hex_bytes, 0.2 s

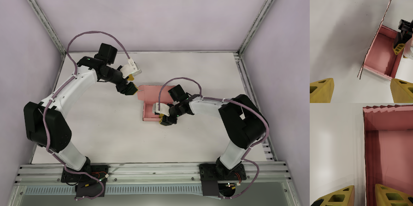R 31 824 367, -61 80 -1, 3 4 100, 21. L -95 654 465, 62 76 19, 37 -6 -93, 61. Camera 852, 0 87 49, 100 0 0

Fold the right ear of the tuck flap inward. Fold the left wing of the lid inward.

8028017F3800800800C4D80080080080080080056A
